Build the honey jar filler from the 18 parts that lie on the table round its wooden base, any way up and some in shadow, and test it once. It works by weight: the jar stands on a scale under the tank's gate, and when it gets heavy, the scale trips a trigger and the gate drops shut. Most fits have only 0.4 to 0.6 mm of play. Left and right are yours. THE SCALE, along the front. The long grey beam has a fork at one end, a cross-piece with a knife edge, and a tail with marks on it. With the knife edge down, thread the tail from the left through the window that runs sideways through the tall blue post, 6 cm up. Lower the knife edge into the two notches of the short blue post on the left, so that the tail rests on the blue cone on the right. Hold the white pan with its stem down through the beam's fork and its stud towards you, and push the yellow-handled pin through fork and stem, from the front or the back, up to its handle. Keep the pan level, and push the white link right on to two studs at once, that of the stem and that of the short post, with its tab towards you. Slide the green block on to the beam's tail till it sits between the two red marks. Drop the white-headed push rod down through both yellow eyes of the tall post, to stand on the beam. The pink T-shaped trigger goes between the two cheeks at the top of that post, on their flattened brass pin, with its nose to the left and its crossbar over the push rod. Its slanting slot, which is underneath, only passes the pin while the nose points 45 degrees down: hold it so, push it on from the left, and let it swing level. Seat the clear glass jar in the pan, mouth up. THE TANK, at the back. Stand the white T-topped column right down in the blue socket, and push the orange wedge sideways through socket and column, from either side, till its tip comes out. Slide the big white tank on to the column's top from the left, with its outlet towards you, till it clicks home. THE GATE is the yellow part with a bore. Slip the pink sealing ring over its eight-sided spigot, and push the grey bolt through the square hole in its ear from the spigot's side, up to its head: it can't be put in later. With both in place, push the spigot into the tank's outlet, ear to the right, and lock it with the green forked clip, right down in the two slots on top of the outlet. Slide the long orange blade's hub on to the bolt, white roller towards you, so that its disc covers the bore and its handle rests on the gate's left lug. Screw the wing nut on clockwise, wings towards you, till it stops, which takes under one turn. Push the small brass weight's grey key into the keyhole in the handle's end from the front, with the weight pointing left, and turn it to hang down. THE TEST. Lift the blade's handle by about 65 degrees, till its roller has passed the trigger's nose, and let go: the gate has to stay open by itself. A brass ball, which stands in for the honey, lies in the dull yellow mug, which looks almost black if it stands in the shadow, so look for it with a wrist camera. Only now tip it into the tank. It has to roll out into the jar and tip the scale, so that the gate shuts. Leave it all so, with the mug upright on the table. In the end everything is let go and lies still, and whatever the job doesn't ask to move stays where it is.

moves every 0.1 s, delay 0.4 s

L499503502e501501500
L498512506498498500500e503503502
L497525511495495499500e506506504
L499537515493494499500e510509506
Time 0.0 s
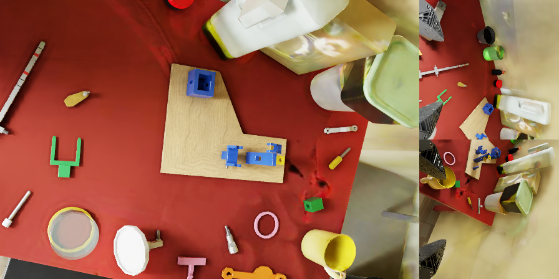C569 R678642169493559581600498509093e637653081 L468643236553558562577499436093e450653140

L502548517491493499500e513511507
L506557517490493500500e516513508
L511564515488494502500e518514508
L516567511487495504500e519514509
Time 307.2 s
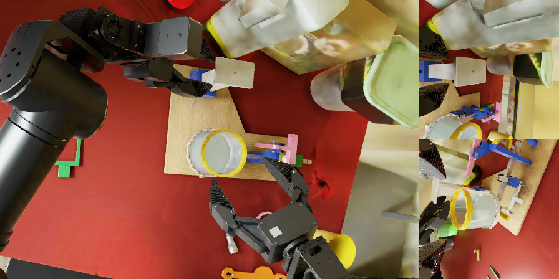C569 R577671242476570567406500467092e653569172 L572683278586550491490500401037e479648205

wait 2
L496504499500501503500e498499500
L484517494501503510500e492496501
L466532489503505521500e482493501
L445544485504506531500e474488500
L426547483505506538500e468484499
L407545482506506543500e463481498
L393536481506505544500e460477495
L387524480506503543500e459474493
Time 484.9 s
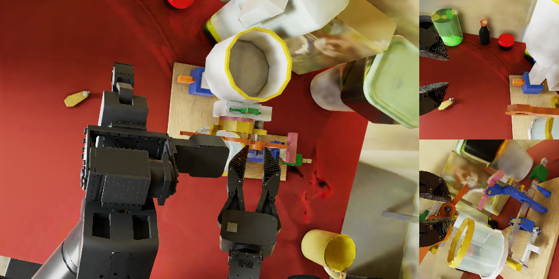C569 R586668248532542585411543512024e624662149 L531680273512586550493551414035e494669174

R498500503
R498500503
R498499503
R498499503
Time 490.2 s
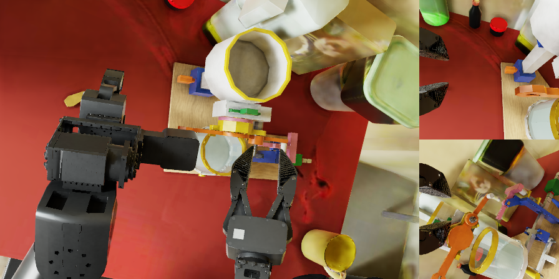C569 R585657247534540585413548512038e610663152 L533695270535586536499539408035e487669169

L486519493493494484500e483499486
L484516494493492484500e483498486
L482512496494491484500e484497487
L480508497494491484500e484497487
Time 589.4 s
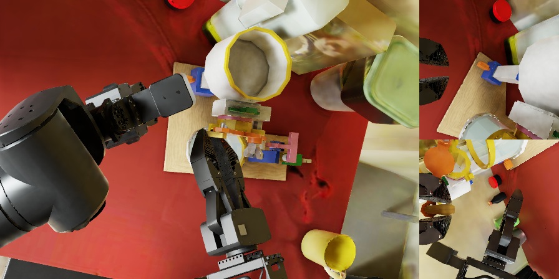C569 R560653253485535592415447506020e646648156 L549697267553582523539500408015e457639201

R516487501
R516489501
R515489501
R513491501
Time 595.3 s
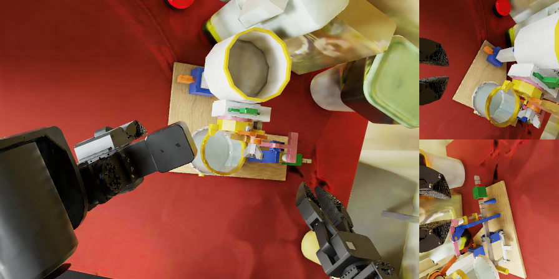C569 R625680223503579561404485524034e677619121 L543682251553582522539500408015e446628198

R534488451486501499500e497456478
R522490462490501500500e496466485
R512494477494500500500e497478492
R506498490497500500500e499491498
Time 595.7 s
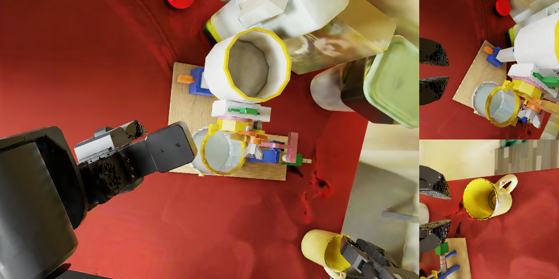C569 R649682197507594535403497526034e680599106 L543682251553582522539500408015e446628198

R502500497
hold
hold
hold
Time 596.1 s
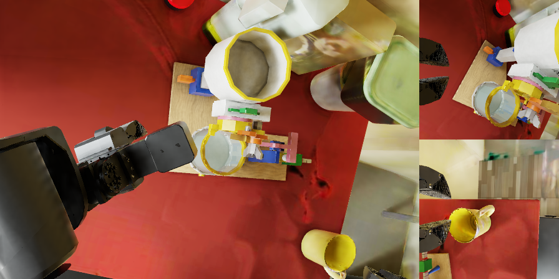C569 R655679187507596525403500526034e679589101 L543682251553582522539500408015e446628198

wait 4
R500506501500500500495
R500512502500500500495
R498516502
R497518500
R497518500
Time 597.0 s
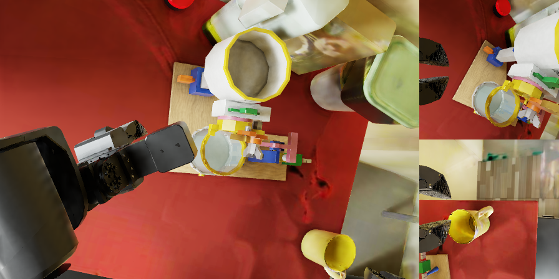C569 R655680186507597525403500526033e680589102 L543682251553582522539500408015e446628198

R497516500499499501500
R498516501
R499517501
R498518501
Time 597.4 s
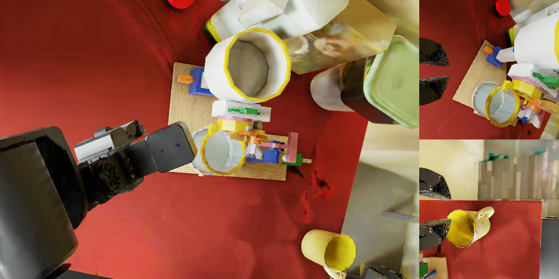C569 R656686188507596526403500526029e680593103 L543682251553582522539500408015e446628198

R497515500
R498515500
R499516501
R498518501
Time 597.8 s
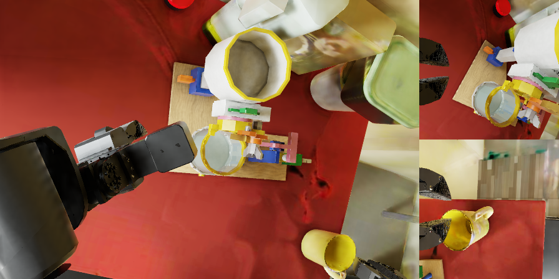C569 R656691190507596526403500525029e680597105 L543682251553582522539500408015e446628198

R497515500
R497512499
R498510499
R497507498499500500470
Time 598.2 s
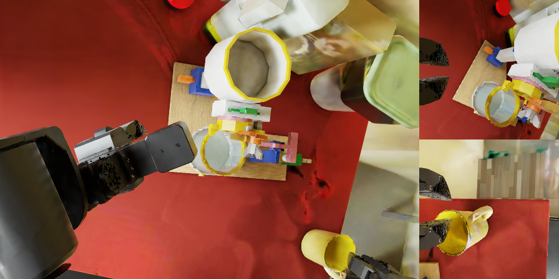C569 R656696191507596526403500526029e680601106 L543682251553582522539500408015e446628198

R497504497499500500470
R497503498500499501479
R497503498500499501495
R498503497499500500494
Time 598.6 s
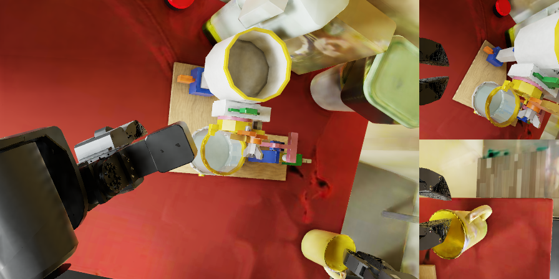C569 R657698191507596526403501526022e680603107 L543682251553582522539500408015e446628198

R498503497499500500494
R498497497
R498491497
R497474499
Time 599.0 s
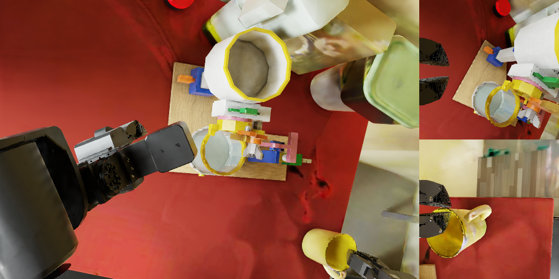C569 R656698192507596526403500526006e680603107 L543682251553582522539500408015e446628198

R499459503
R489448508
R480446508
R470447507
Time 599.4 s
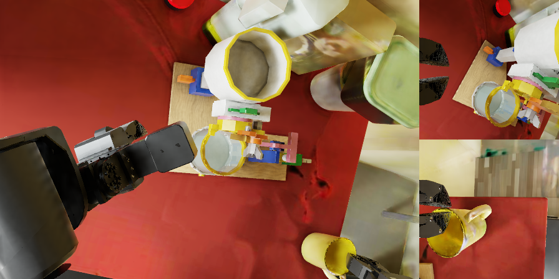C569 R655696189506597523403500525006e680601106 L543682251553582522539500408015e446628198

R470448508
R480467508503499500495
R493486508503499500495
R500496505
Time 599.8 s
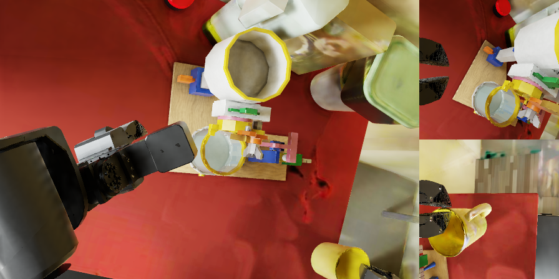C569 R648677189507597522403501526006e681598106 L543682251553582522539500408015e446628198

R500496504
R500496504
R500496504
R501497503
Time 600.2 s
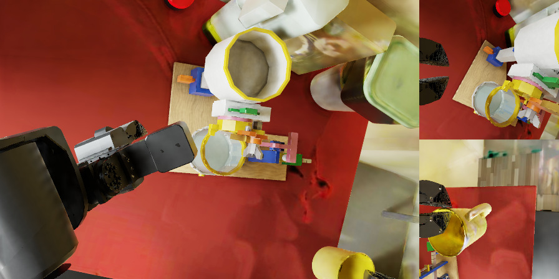C569 R643670190506597524403500525006e681599108 L543682251553582522539500408015e446628198

R500498502
hold
hold
hold
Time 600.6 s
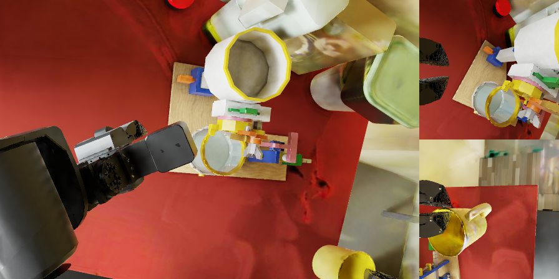C569 R643669190507597525403500525006e681600108 L543682251553582522539500408015e446628198

hold
R498499504501502502495e500501501
R491496515501506508495e500507506
R481492529502511516495e500516515
R473487545502516522495e500523525
R466479558501520528495e498526535
R459470568499521532495e495525547
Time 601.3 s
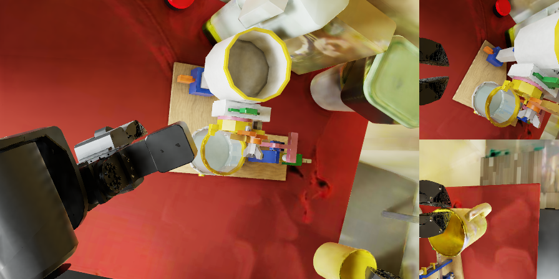C569 R640667195501596527405492531006e681603111 L543682251553582522539500408015e446628198

R454462574496520534495e491520557
R448456577492518534495e486511567
R443451576488517532495e480499573
R439449571485515528495e474486575
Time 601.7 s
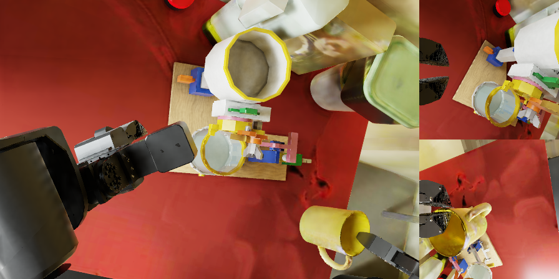C569 R625656220470590531429457556006e679610127 L543682251553582522539500408015e446628198

R436449562482512523495e468473573
R436451552481511517495e462462568
R439455543480510511495e457454559
R444460533481510505495e455449549
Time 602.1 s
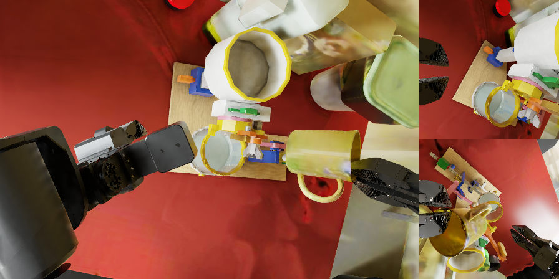C569 R605638246442577528464445576006e672610150 L543682251553582522539500408015e446628198

R452466524483510501495e455449537
R460471517486509499495e458454526
R470477512489509498495e464461517
R480484508493507497495e473471510
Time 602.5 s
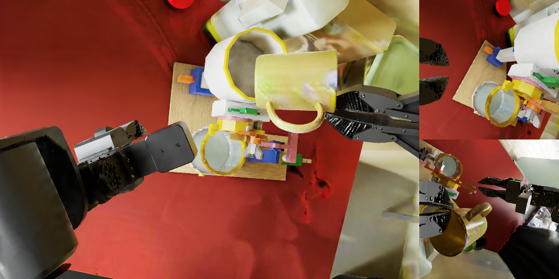C569 R580620263431570517487466593006e657595174 L543682251553582522539500408015e446628198

R490491505496504497495e484483505
R499499503499502498495e493493502
R502503502
R503504502
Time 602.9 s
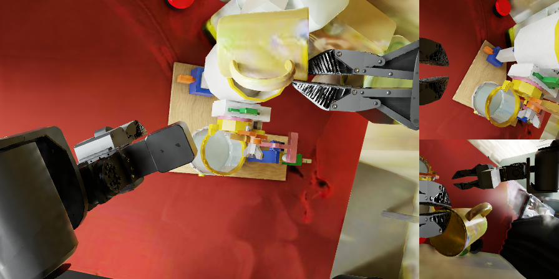C569 R566609268433573512498482598006e643581183 L543682251553582522539500408015e446628198

R503503502
R503502502
R503502502
R502502501
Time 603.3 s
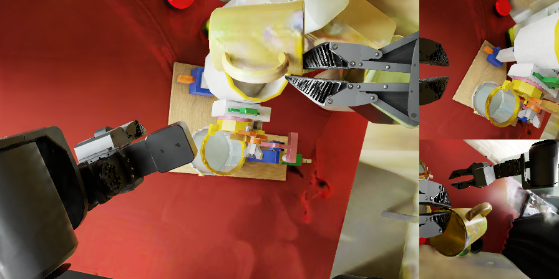C569 R565608268434574512499483598006e640577184 L543682251553582522539500408015e446628198

hold
hold
hold
R493533506496505498495e493511507
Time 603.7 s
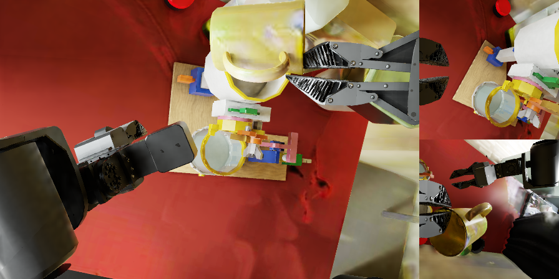C569 R565609269434574513499483598006e640578184 L543682251553582522539500408015e446628198

R481594513489513493495e478533517
R476616507486513490495e472541519
R483571496491505494495e482526511
R495516499
R501499502
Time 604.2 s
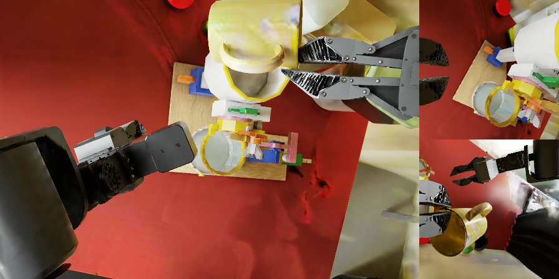C569 R562630273441579514511490599006e637582186 L543682251553582522539500408015e446628198

hold
hold
hold
hold
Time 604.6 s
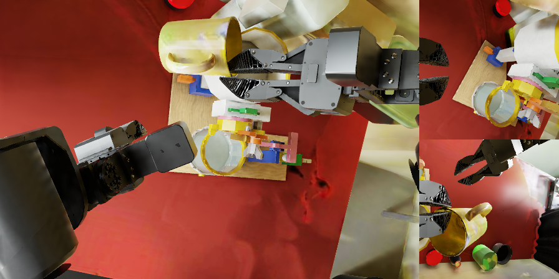C569 R559641272444582512513495599006e634590188 L543682251553582522539500408015e446628198

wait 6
R503499499502502508495
R507499499504503515495
R509501498502503511495
R505502497502502511495
R501498496504501515495
R507501498502502512495
R507503498501501511495
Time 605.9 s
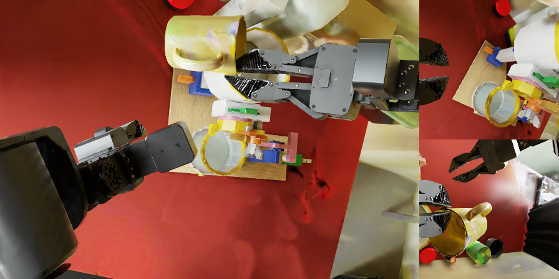C569 R563641273435574518518493598006e641595185 L543682251553582522539500408015e446628198

R501499497503499514495
R505502498502501513495
R505503499501501511495
R502499498502499512495
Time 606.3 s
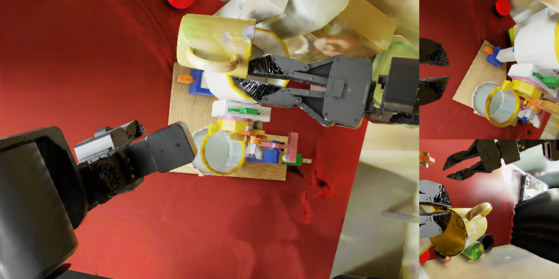C569 R563640272421558522520491598006e650604180 L543682251553582522539500408015e446628198

R503500498501500511495
R505503499500501509495
R503501499501500509495
R502500499501499509495
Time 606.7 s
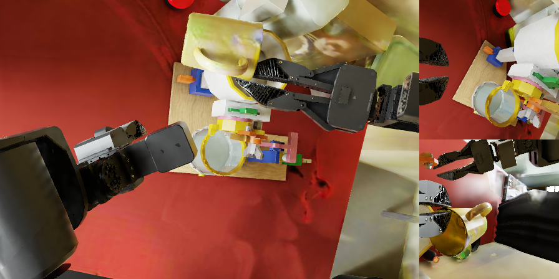C569 R565640271414545523522491597006e653611176 L543682251553582522539500408015e446628198

R503501499501500508495
R502500500501500508495
R502499500501500506495
R501499500501500507495
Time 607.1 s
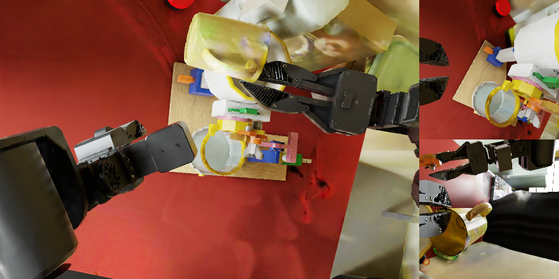C569 R567641271409533524523493597006e653617173 L543682251553582522539500408015e446628198

R500497498501500508495
R500499499500500508495
R500499499501499508495
R500498499502499509495
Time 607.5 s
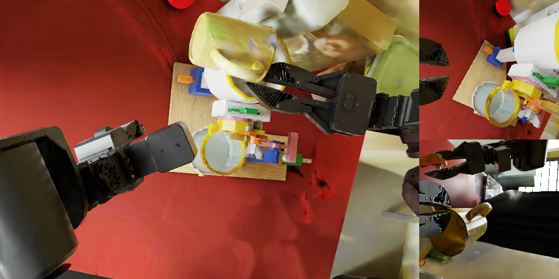C569 R568640271406524525524493597006e653622172 L543682251553582522539500408015e446628198

R500499499501500509495
R500499499501500509495
R500498499501499509495
R499499499501499509495
